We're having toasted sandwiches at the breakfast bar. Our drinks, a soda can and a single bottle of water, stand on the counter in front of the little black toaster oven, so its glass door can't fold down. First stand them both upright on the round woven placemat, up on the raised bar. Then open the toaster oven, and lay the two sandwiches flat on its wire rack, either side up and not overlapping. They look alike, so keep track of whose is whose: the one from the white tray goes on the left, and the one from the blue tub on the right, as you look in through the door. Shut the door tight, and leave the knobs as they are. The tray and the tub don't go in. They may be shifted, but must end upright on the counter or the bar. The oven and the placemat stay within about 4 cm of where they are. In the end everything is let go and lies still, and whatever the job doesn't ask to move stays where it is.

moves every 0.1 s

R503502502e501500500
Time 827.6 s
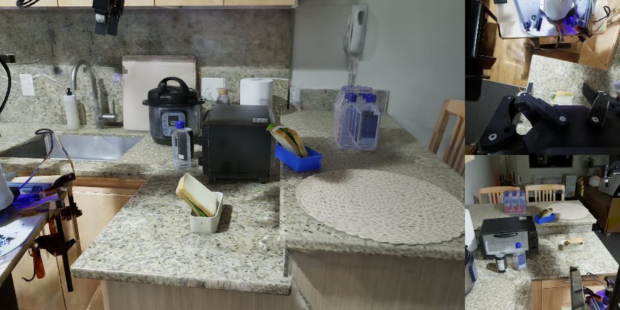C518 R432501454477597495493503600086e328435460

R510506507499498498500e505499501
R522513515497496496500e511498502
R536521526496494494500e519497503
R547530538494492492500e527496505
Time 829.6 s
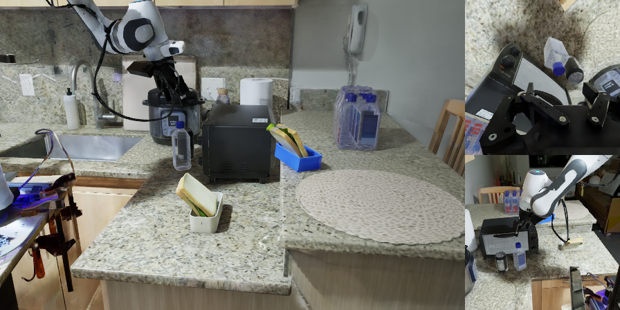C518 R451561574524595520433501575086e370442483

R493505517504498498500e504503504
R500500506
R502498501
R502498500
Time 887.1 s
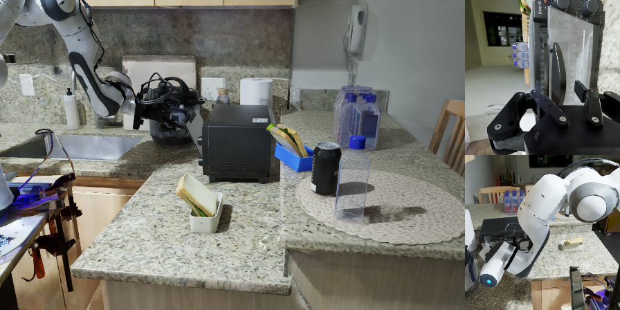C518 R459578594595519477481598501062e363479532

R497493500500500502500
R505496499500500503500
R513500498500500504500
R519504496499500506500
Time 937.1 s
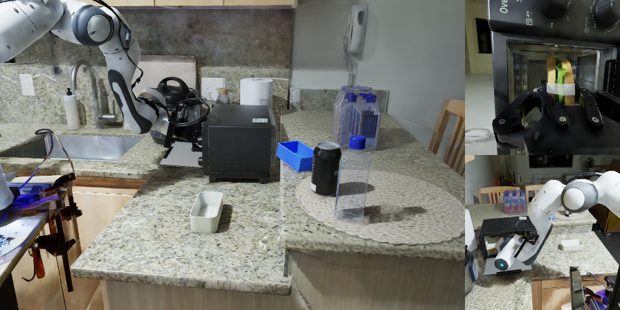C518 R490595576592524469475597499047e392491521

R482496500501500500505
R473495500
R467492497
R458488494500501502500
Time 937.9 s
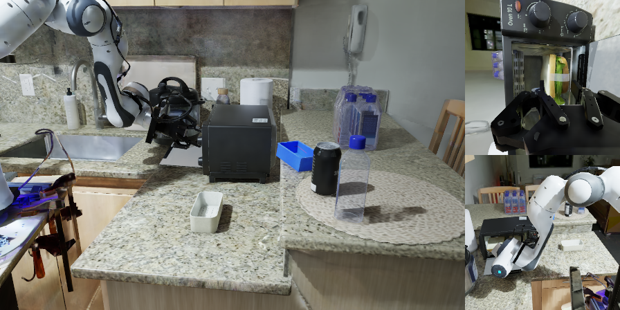C518 R473594581592529472470595500050e387485522

R453490482499503508500
R452497480499502510500
R449503479500502511500
R448508479500502513500
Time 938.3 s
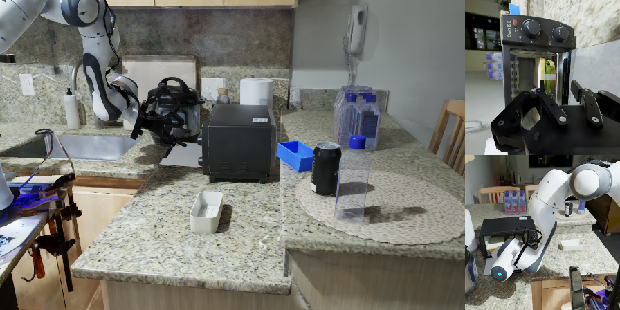C518 R458594580589537472461592500050e384478521

R448510479501501513500
R449512479502501514500
R461508480502502511500
R462508480502502511500
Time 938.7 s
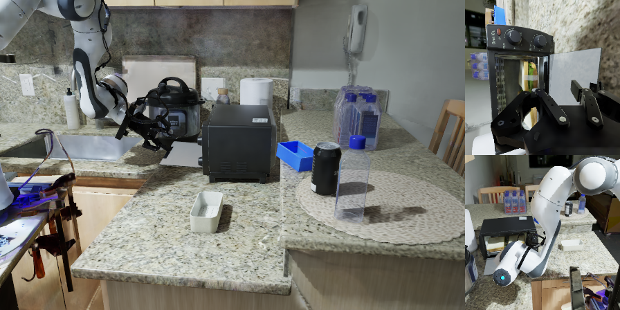C518 R445599578584547474451587500050e382474519

R460509480502502511500
R459509481502502511500
R465512480502502511500
R473514479502502510500
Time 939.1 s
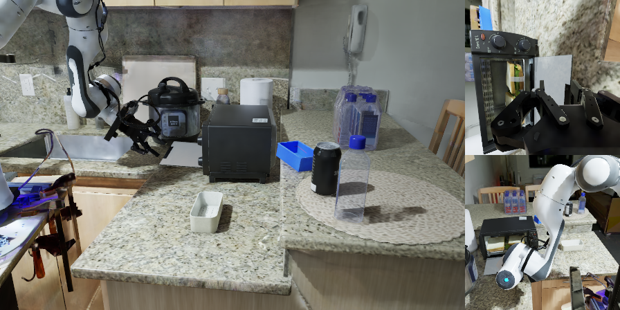C518 R435603576580555475443582501050e382472518

R490516479502503508500
R502515479501503506500
R509513482501503504500
R508510486501502502500
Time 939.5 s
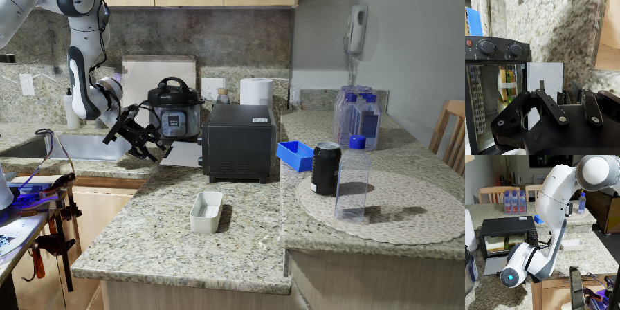C518 R435607572576559475439579503050e383471517

R508510489
R507510492
R507510493
R507510494
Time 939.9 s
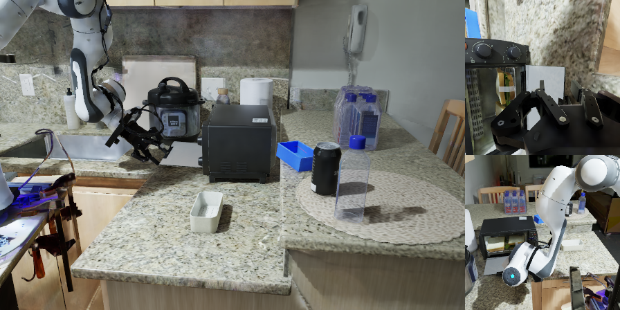C518 R437609570576559474439579503050e385472516

R508509495
R508509495
R509509496
R507508497
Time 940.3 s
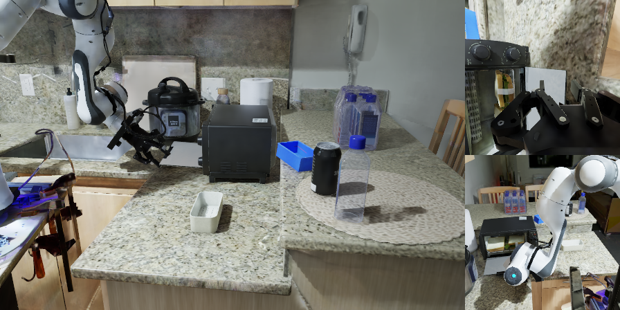C518 R439611569576559474439579503050e385473516

R505507498
R502505499
R501504500
R501503500
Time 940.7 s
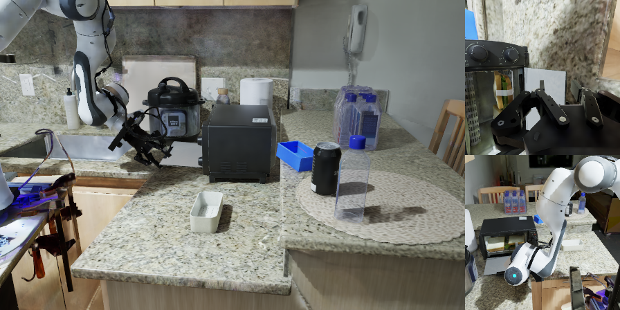C518 R440612569576560475439579503050e386474516

R501502500
hold
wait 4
R503491500
R505482500
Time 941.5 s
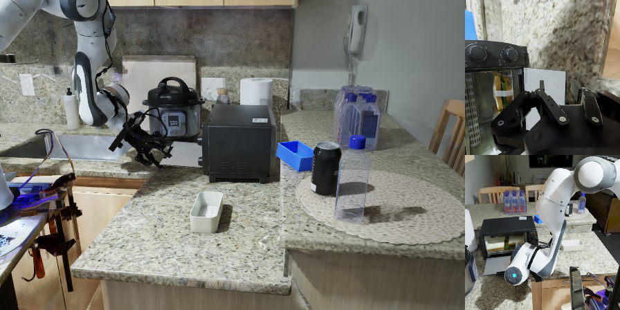C518 R440612569576560475439579504050e386474516

R506467499
R506452498
R508440496
R511429494
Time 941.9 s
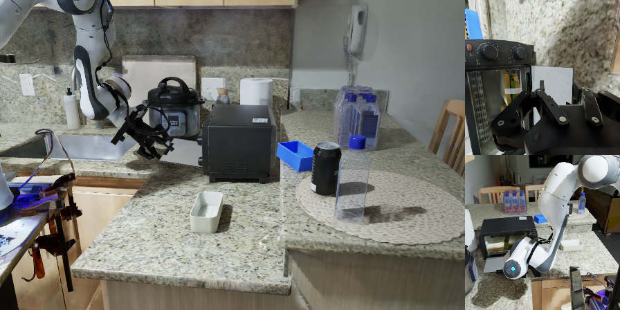C518 R443605570576561475439579506050e385469513

R520424493
R527422492
R536428490
R541435489
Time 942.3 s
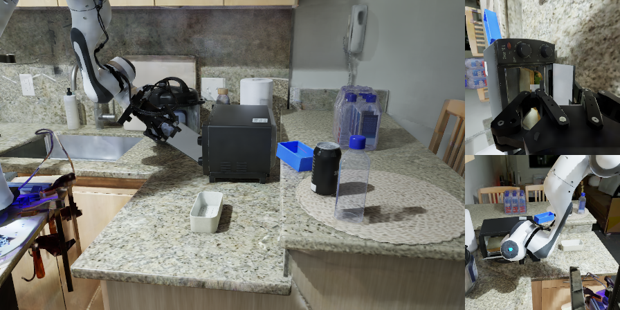C518 R451587570576560476439579506050e382460506

R545445488497500501500
R548452487497501501500
R547461488496501501500
R542469489496501501500
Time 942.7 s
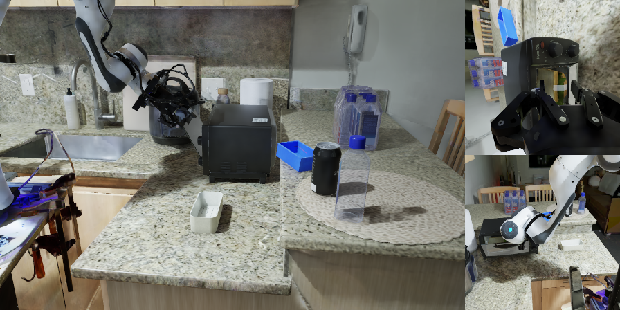C518 R465575569577560477439579505050e383456500

R529479491497501501500
R522484492497501501500
R518488494497501502500
R514490495497500502500
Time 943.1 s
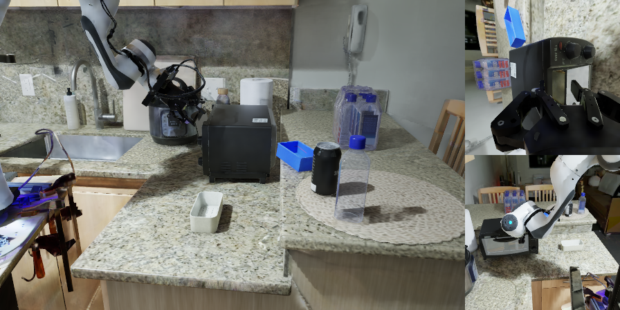C518 R473571567577559476440580505050e384456499

R514492496497500502500
R513493496498501502500
R511495497498501502500
R510496498498501502500
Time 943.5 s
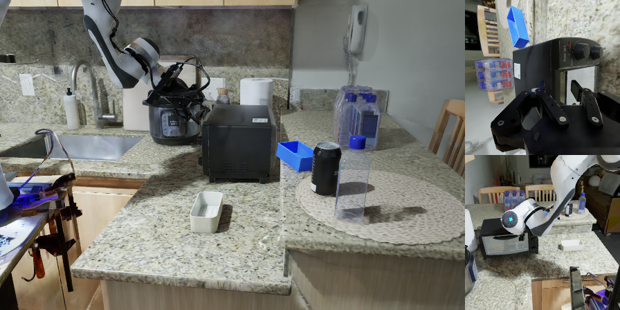C518 R477570566577559476440580505050e385456498

R510498498497500502500
R508498499497500502500
R507499499498500502500
R507499499498500502500
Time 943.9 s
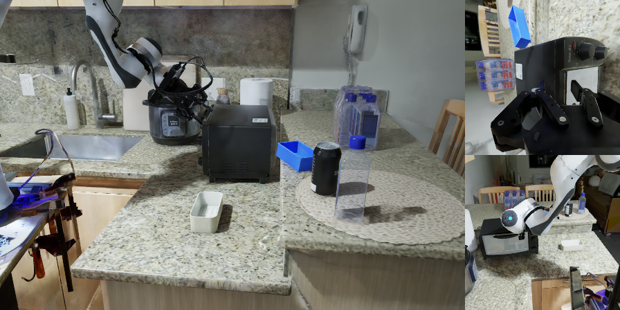C518 R479569566577559475440580505050e386457498

R506499499498500503500
R506499499498500502500
R505499499498500502500
R505499499498500502500
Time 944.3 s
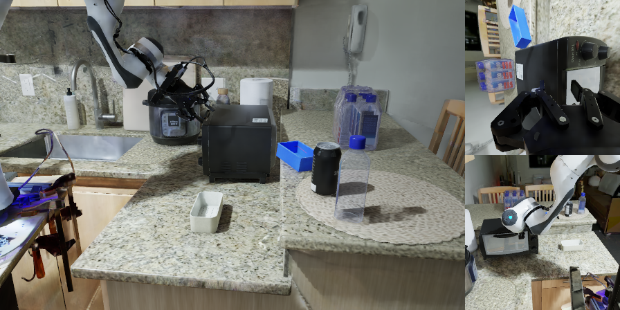C518 R480569566577559475440580505050e386457498

R503500499498500502500
R502500499498500502500
R502500499498500502500
R502500499498500502500
R502500499498500502500
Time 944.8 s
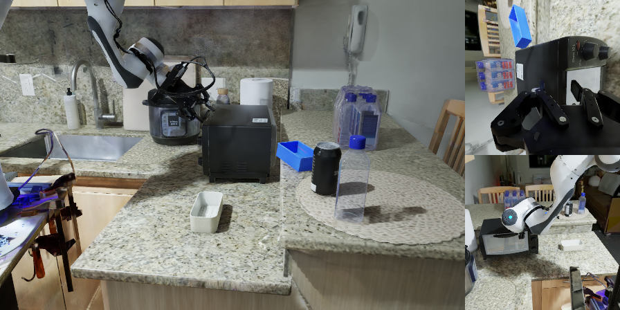C518 R480569566577559475440580505050e386457498

R502500499
R502500499
R502500499
R502500499
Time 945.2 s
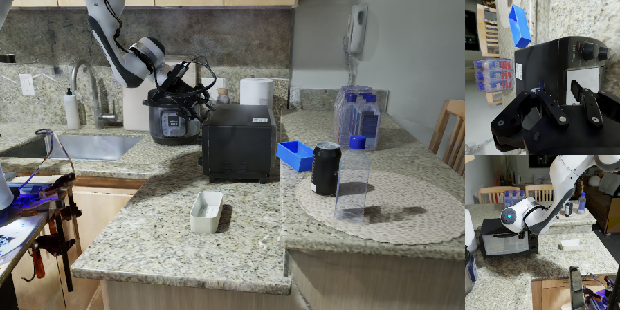C518 R480569566576560475439579504050e386457498

hold
hold
hold
hold
R490492500500500500536
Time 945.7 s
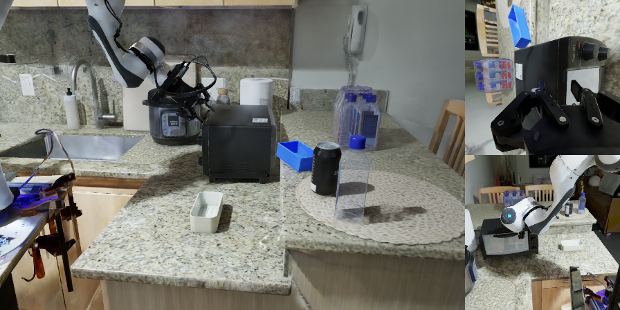C518 R481569566576560474439579504051e386457498

R479485500500500500536
R463470501500500500533
R448457501499500500524
R440440499499500499516
